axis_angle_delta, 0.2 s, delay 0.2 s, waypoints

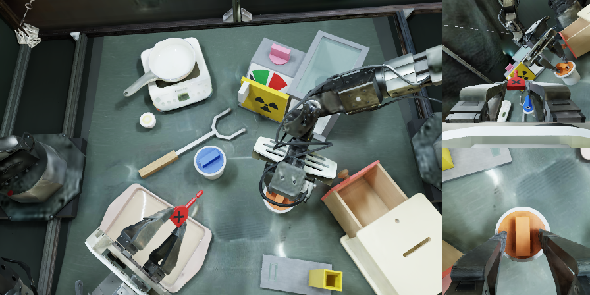R -71 -73 75, -48 22 -85, 41 91 0, 36. L -142 113 223, 73 -68 -12, -55 -47 -69, 25. Camera -222 9 732, 36 5 -93, -3 -100 -7

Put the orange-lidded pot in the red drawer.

right position: -0.1 0.0 0.0; rotation: 0.15 0.86 -0.49 0.4; gripper: 3.3
left position: -0.4 -0.9 1.0; rotation: -0.32 0.93 -0.17 42.8; gripper: 1.5
